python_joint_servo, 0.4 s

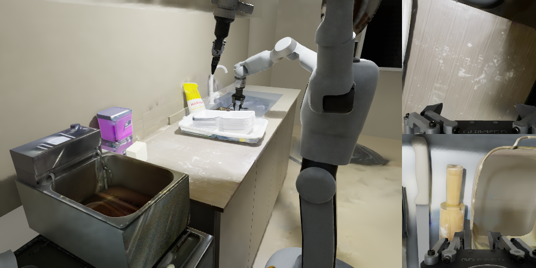R joints -137 -47 50 45 32 16 -54, 577 -632 141, 13 -19 -97, 99 7 11, 32. L joints 73 66 -58 -94 -55 -41 82, 402 190 533, 18 1 -98, -32 95 -5, 101. Camera 10 1097 685, 41 -83 -37, -90 -44 0
right.servo_j([-2.393, -0.827, 0.880, 0.794, 0.566, 0.279, -0.946])
right.gripper.move(0.032)
left.servo_j([1.275, 1.156, -1.019, -1.647, -0.954, -0.707, 1.437])
left.gripper.move(0.101)

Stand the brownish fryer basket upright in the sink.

right.servo_j([-2.161, -0.785, 0.840, 0.921, 0.535, 0.268, -1.064])
right.gripper.move(0.078)
left.gripper.move(0.102)
